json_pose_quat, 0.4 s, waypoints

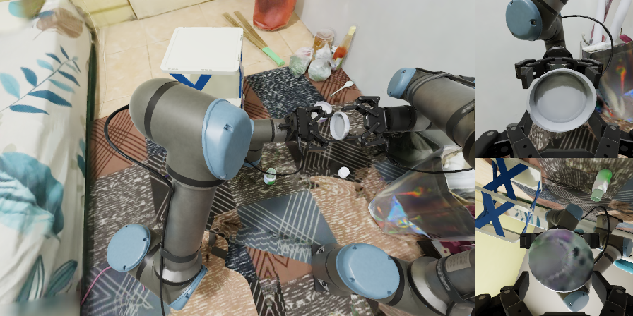R 385 -276 285, -9 99 -9, -93 -12 -36, 88. L 402 -274 239, 16 -98 -8, -93 -12 -36, 81. Camera -20 -12 790, 47 8 -88, 9 -100 -4
{"right": {"position": [0.385, -0.276, 0.285], "rotation": [0.538, -0.627, 0.390, 0.406], "gripper": 0.088}, "left": {"position": [0.402, -0.274, 0.239], "rotation": [0.338, 0.464, -0.570, 0.588], "gripper": 0.081}}

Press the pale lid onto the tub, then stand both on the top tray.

{"right": {"rotation": [0.537, -0.627, 0.390, 0.407], "gripper": 0.041}, "left": {"position": [0.403, -0.273, 0.239], "rotation": [0.338, 0.465, -0.570, 0.587], "gripper": 0.041}}
